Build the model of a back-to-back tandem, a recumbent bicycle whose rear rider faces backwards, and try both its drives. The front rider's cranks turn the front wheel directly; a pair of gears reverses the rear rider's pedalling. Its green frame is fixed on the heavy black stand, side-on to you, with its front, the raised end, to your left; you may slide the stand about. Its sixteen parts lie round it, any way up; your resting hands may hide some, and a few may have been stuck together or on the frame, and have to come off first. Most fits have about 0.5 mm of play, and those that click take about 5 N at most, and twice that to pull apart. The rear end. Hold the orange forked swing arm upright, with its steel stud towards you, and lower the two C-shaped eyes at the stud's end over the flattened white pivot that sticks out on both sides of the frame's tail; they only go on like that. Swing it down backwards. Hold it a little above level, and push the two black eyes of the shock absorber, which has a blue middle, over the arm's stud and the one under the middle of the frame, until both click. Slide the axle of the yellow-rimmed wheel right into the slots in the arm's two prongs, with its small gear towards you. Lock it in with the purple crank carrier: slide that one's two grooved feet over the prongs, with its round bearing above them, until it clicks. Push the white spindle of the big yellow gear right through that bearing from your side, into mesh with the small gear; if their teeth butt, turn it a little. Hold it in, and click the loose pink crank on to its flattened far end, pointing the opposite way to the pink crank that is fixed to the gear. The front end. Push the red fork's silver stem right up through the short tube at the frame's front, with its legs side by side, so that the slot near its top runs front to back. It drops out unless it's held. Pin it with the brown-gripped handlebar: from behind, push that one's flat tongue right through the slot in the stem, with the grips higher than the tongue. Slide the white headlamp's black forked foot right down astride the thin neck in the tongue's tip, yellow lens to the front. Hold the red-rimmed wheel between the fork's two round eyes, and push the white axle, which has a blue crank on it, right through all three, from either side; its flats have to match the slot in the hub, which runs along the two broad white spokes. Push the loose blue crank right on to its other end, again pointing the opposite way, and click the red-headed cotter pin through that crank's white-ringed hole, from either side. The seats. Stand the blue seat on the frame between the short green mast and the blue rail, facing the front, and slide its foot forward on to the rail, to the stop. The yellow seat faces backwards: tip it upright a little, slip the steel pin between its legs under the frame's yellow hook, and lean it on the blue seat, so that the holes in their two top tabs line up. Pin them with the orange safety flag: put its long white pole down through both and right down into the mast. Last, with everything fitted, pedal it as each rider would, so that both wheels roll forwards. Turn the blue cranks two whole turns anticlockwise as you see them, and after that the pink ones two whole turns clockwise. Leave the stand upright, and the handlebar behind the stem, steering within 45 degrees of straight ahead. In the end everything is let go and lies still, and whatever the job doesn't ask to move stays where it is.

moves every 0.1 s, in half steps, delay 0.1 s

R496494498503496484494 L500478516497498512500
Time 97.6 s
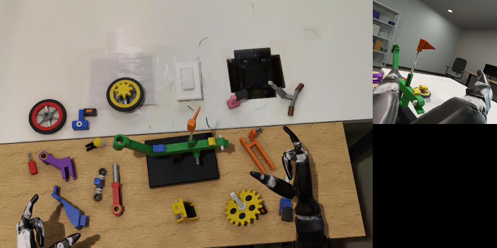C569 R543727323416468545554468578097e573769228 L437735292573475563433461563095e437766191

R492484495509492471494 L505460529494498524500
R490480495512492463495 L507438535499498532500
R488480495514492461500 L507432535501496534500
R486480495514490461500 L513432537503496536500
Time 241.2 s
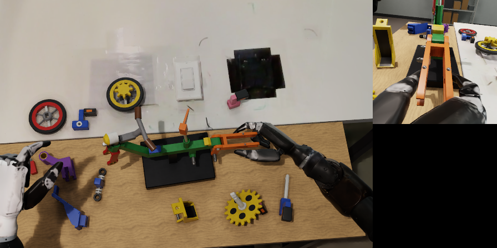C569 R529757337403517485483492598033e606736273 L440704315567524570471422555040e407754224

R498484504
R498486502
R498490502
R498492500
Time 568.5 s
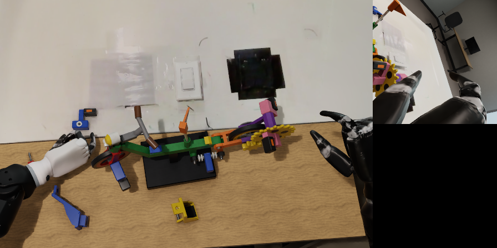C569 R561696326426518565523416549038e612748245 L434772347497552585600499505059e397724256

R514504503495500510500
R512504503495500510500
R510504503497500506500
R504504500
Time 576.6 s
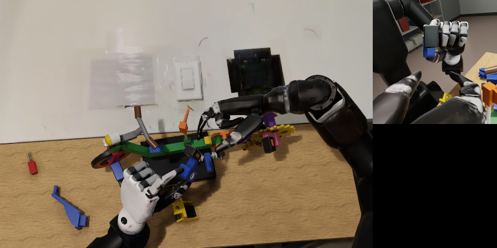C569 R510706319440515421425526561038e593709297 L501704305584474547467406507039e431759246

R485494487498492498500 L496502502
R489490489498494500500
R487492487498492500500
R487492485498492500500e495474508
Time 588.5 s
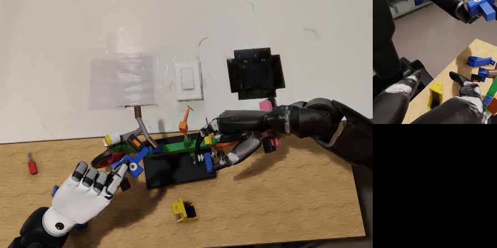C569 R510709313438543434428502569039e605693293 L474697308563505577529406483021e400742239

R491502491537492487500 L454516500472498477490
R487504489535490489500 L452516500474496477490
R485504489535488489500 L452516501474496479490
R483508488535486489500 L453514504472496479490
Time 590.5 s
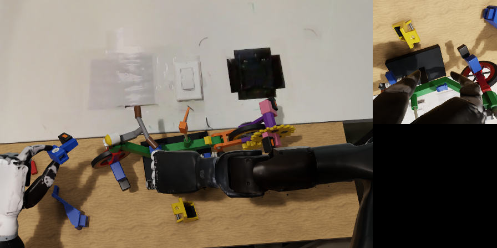C569 R489730304479596518402478501041e581684304 L441704315568523570470422555021e399747222

R462534480531482493500
R460536480531482495500 Le518516502
R460536480533482495500 Le520518504
R460538478533482495500e445542505
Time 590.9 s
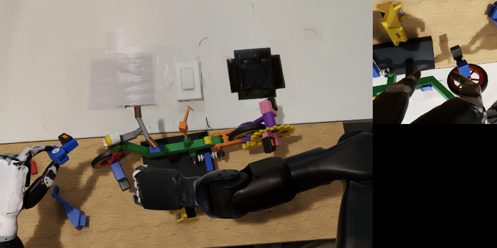C569 R482737303479590539402484485041e571687306 L441703315568523569471422555021e400748222

R460538478533482495500e445550503
R462544476529484495500
R464544477529486495500
R467542483531486493500 Le520516504
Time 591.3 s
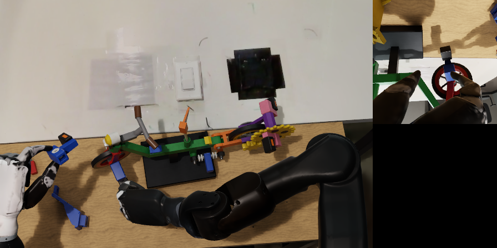C569 R475742301477579557404492473041e562693306 L441703315568523570471422555021e401749222

R469540485531486493500e457552492 Le522518504
R475536492533486493500e465552491
R480538494527490494500
R488526495516494496500
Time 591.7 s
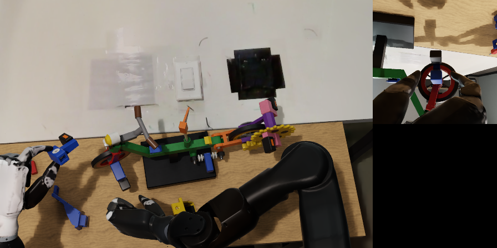C569 R470749300473562574408505462041e554700305 L441703314568523569471422555021e403751223

R492522499517494494500
R493516507521494494500 Le518514504
R493518507521494494500 Le520514504
R495514510519494494500
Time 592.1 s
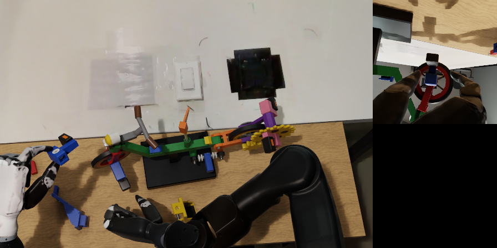C569 R468752301471552580410513459041e550702305 L441704314568523569471422555021e404752223

R497512510519494494500
R499508514519494494500
R499508512517494494500
R499506508508498497500 Le514510503
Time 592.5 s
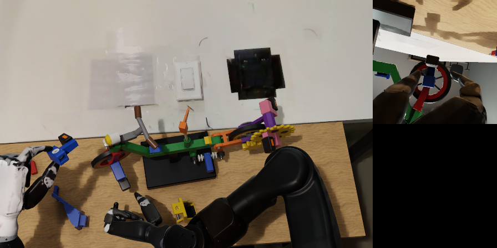C569 R468754303470545584412521458041e548702304 L441704314568523569470422555021e405752223

Le514510503
hold
hold
hold
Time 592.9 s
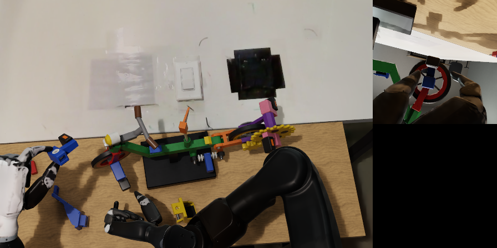C569 R468754303470543585412523457041e548702304 L441704314568523569470422555021e407753223

hold
hold
R497506514502500498500
R496512524504502496500
R496512526
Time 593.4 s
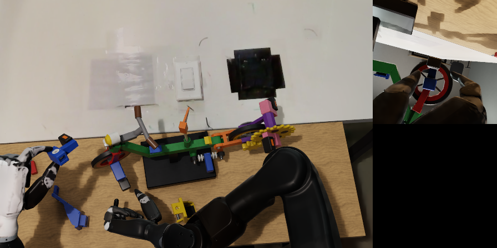C569 R468755305471542586412524459041e548702304 L441704314568524569470422555021e407754224

R494510518
R495508516
R495508514
R495508512
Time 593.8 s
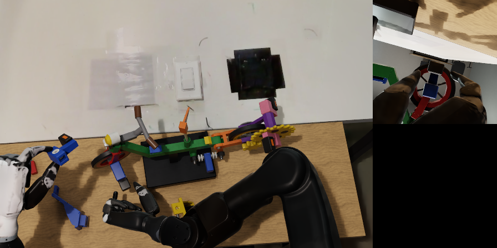C569 R467757310472541587412525460041e547702304 L441704314568524569471422555021e407754224

R495508510
R495508510
R497506508
R498504502498500500460
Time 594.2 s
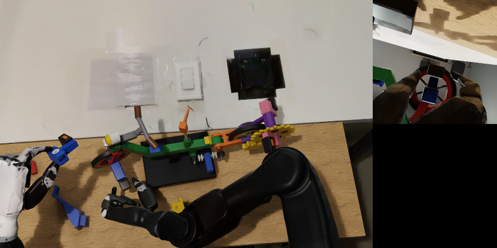C569 R466758312472540587412526460041e547703304 L441704314568524569471422555021e407754224

R500502498498500500460
R500502498498500500484
R500502498500498500485
R500502498500498500485
hold
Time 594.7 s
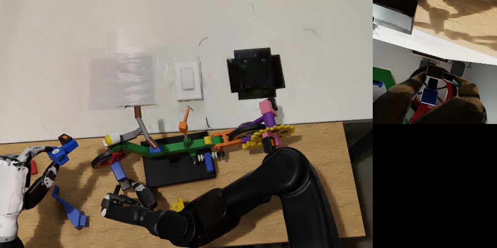C569 R466758312472540587412526460022e547703304 L441704314568524569471422555021e407754224

hold
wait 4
R491498493502486500490 L491508511505496513490
R483494488506474501490 L482518524510490525490
R489482489508470501490 L483528533511492531490
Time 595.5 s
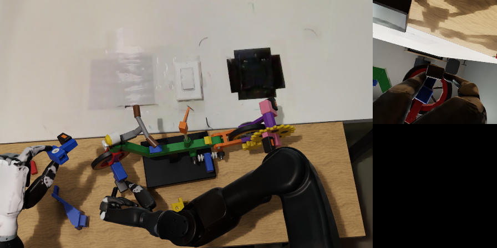C569 R464757311465539585415526454022e548702304 L439705316565526572474419553021e407753224

R497474490508468501490 L493536533511496531490
R505466494510470501490 L499550532510498527490
R510464497508472501490 L505562533508502523490
R510464501508478503490 L507558529504504516490
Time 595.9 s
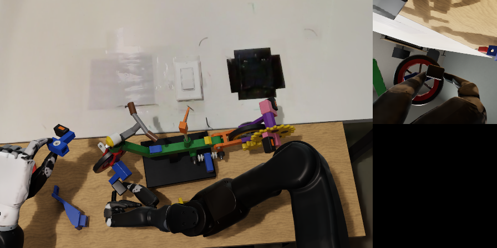C569 R464754309448536578427528438022e552697305 L438713322555533577491411545021e406753225

R515464507508480503490 L503558528503502514490
R519464514508480503490 L503560532504500516490e485486513
R519464514508480503490 L503560532503500514490e479480514
R513476515506490501490 L503562534502502522490
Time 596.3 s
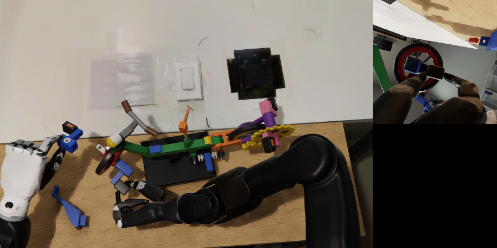C569 R467750308436533569437530428022e557692306 L439726328553536577502409542021e406752227

R505484513 L496556538504500524490
R499490508e510508499 L497544534504500520490
R497492506e510512499 L503534528506504519490e477468532
R496492504 L506526525506506519490e469460533
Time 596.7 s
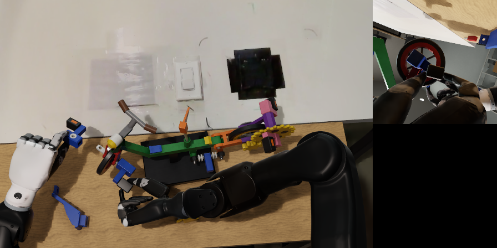C569 R468748309433532567440531426022e560690307 L439738335547541578517409538021e404749233

R500496504 L502524522504504520490
R500496502 L498516520505502514490
R500496502 L503510512505504511490
L507510507505506511490e482472520
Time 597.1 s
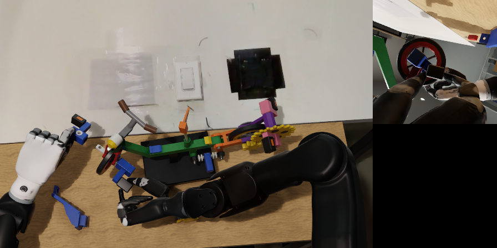C569 R468747309433532568440531426022e560690307 L439742338544544578527411536021e401745237

L510506505505508511490e478468520
L506508505503508512490
L505504507505506511490
L506504505505504509490
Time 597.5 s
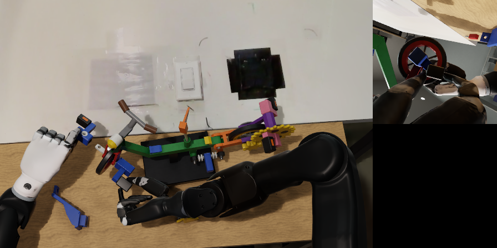C569 R468747310433531568440531426022e560690307 L441744339544545577536412531021e399741240

L506502503e491482511
Le489484507
L498496500
L496494502
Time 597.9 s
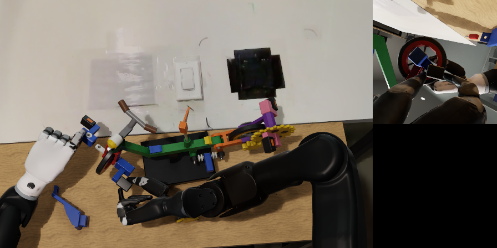C569 R468747310433531568440531426022e560690307 L443746339545547576539413530021e399739242

L496494502
L498494502
L498496500
hold
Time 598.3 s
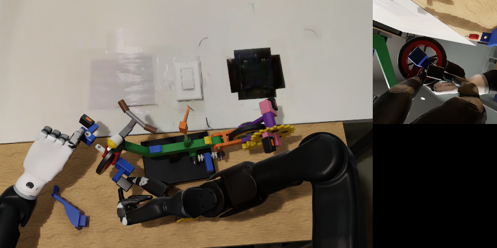C569 R468747310433531568440531426022e560690307 L443745339545546577539413530021e398739242

hold
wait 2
L502498496502502500490
L507496491
L507498491502502500490
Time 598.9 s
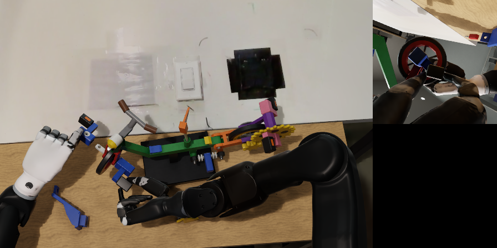C569 R468747310433531568440531426022e560690307 L443744339545545577539412529021e398739242

L505500494
L500502498e494492501
L500504498e494492501
L502504498
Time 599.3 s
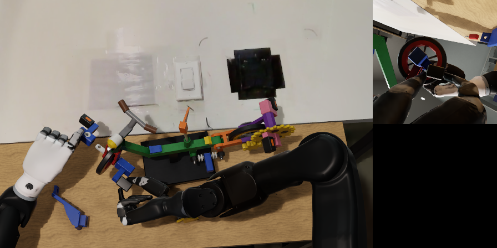C569 R468747310433531568440531426022e560690307 L443744338545545577539412528021e398738242

hold
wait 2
L502502498507500495490
L504502498511502491490
L502506498509500491490
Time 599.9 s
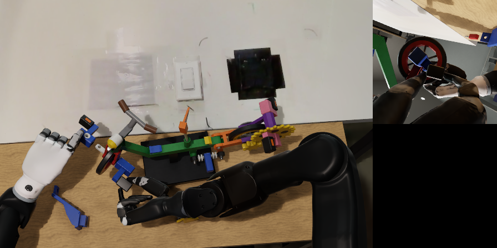C569 R468747310433531568440531426022e560690307 L443743337547540579537410523021e398739242

L506508497505500492490
L504506496
L500506498
L498504500
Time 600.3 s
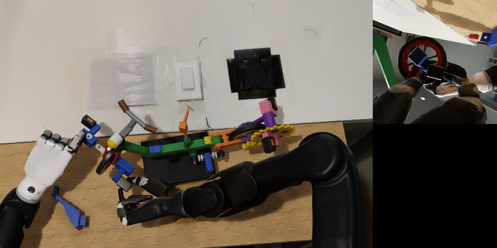C569 R468747310433531568440531426022e560690307 L444743337549536579534408521021e400740242

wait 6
L504504498
L507506495
L505504494
hold
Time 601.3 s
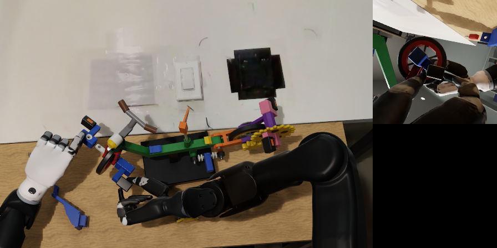C569 R468747310433531568440531426022e560690307 L444745337548536580534408522021e400741242

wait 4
L504500498500502502490
L508500497
L511500495
L511500493
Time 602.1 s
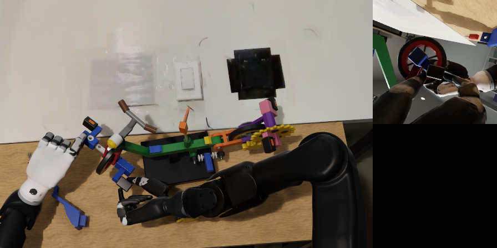C569 R468747310433531568440531427022e560690307 L445744336548536580534408521021e400741241

L509500493
L504500496
hold
hold
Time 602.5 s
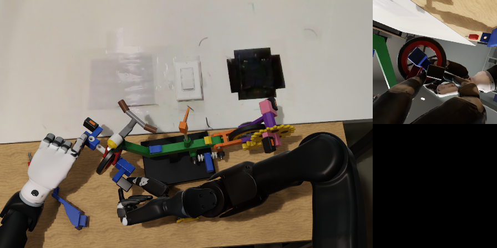C569 R468747309433531568440531426022e560690307 L445745336548536580534409521021e400741241

L504498498
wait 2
L500498498
L500496500
L500494500
L500494498
L502500496
L509504495
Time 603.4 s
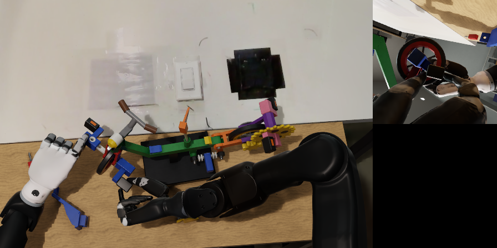C569 R468747309433531568440531426022e560690307 L446745336548537580535409522021e400741241

L506502497
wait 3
L500496500
L500492500
L498494500504500498490
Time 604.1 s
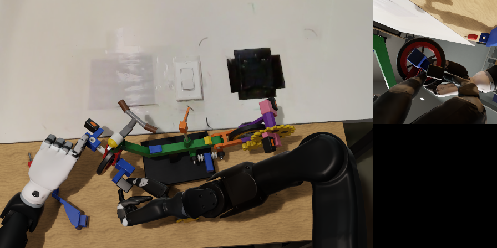C569 R468747309433532567440531426022e560690307 L446745335548537580535409521021e400741240

L496496498506502497490
L498500498507502495490
L498504500505502494490
L500506502
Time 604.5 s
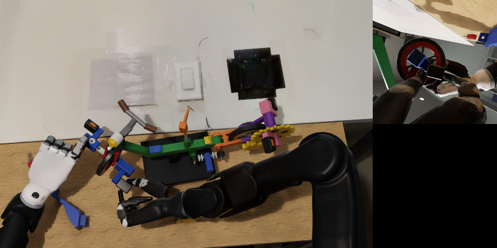C569 R468747309433532567441531426022e560690307 L446745335549532581532407518021e401742241

L500506504498500502490
L500506504493498505490
L500504504493498505490
L498502504493498505490
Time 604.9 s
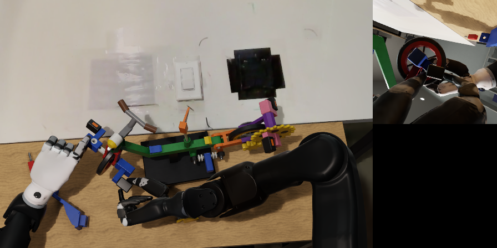C569 R468747309433532568440531426022e560690307 L448745335550534580533407519021e401742241

L495500506493498505490
L496498504493496505490
L496498504491496505490
L494494501496498502490e486484501
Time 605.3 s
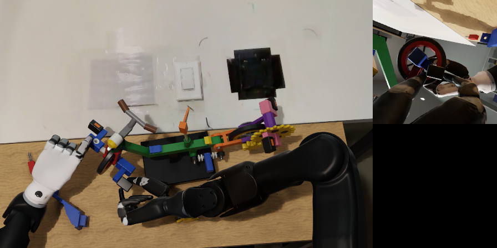C569 R468747310433532568440532426022e561690307 L448745335548539578536410523021e400742240

L492492499502498498490e490486503
L494496499504500498490
L492496501506500497490
L494500501
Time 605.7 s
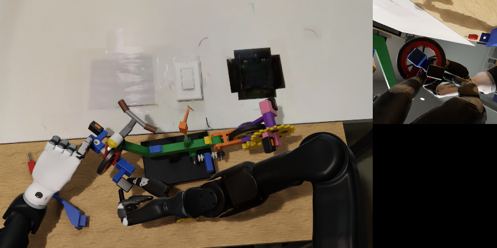C569 R468747309433532567441531426022e561690307 L448745334549538579535409522021e399740240

L498506502
L496504502
L496504504
L496502504
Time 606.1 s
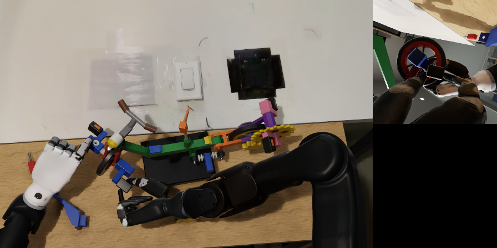C569 R468747309433532567441531426022e560690307 L448745334549537579535409521021e399740240

L496502504
L494502503
L494500503
L496500504
L496502504
L496502502
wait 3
R498500502 L507502495
R498498502 L511504491502500498490
R498498502 L513504489
R498496504 L515504489
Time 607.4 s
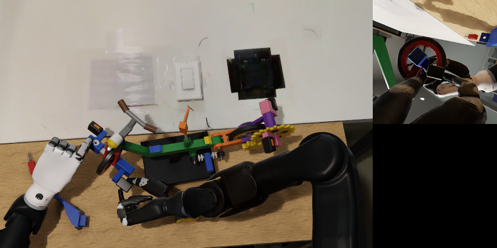C569 R468747309433532567440531426022e560690307 L449746334548536580534408521021e399741240

R495494506 L515504489
R495496506 L517506490
R497498506 L517506490
R500498504 L513504493
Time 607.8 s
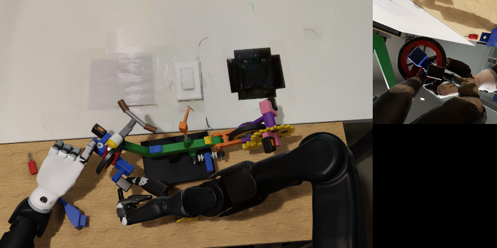C569 R468747310433532567440531426022e560690307 L450746333548535580534408520021e400742239

R500498504 L509502495
R500498504 L507500495
L507500495
L506500497
